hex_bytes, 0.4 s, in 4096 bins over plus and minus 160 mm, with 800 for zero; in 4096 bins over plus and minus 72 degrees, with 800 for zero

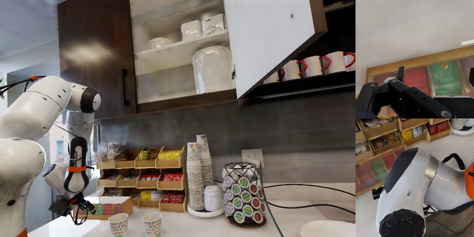R -531 384 1007, 23 81 55, -86 -10 50, 88. Camera 469, 1 -8 100, 100 10 0

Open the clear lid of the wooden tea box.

7BF8E27FA79479571B004
